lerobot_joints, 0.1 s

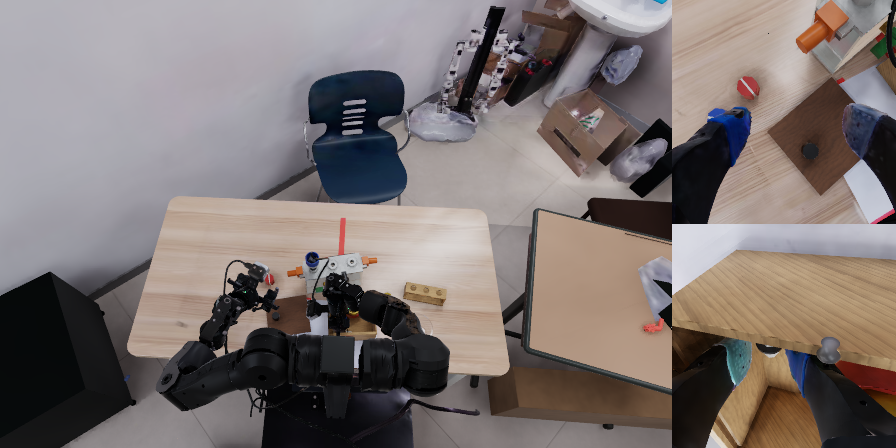R joints 43 -5 -79 39 48 41 -79, 191 3 35, -34 -13 -93, 94 0 -34, 22. L joints 28 -61 -4 110 -52 -11 29, 270 229 182, 63 -32 -71, -45 -89 0, 59. Camera -176 15 1324, 50 2 -86, 4 -100 1
{"right_j1.pos": 43.2, "right_j2.pos": -5.2, "right_j3.pos": -79.2, "right_j4.pos": 39.2, "right_j5.pos": 48.3, "right_j6.pos": 41.3, "right_j7.pos": -79.3, "right_grip.pos": 24, "left_j1.pos": 27.6, "left_j2.pos": -60.6, "left_j3.pos": -3.7, "left_j4.pos": 109.6, "left_j5.pos": -52.0, "left_j6.pos": -10.9, "left_j7.pos": 28.7, "left_grip.pos": 64}

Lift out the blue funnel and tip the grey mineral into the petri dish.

{"right_j1.pos": 43.3, "right_j2.pos": -4.2, "right_j3.pos": -78.7, "right_j4.pos": 41.8, "right_j5.pos": 49.5, "right_j6.pos": 40.5, "right_j7.pos": -81.2, "right_grip.pos": 25, "left_j1.pos": 27.6, "left_j2.pos": -60.6, "left_j3.pos": -3.7, "left_j4.pos": 109.6, "left_j5.pos": -52.0, "left_j6.pos": -10.9, "left_j7.pos": 28.7, "left_grip.pos": 63}
